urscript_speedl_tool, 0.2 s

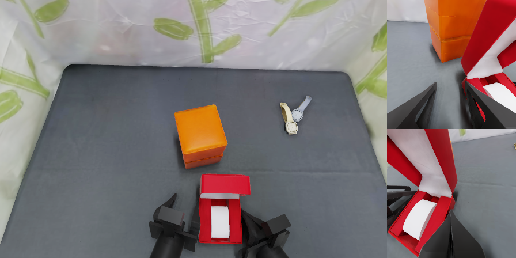R 122 526 -5, -37 52 77, 93 21 31, 0. L -16 520 24, 29 46 84, 96 -11 -27, 57. Base. Camera 552, 0 92 39, 100 -1 0

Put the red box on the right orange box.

speedl(in_tool([0.041, 0.086, -0.024, -0.26, -0.07, -0.08]), a=5) # right
rq_move(255) # right
speedl(in_tool([0.049, -0.031, -0.029, 0.10, -0.07, 0.04]), a=5) # left
rq_move(91) # left
set_base([0.000, 0.000, 0.00])
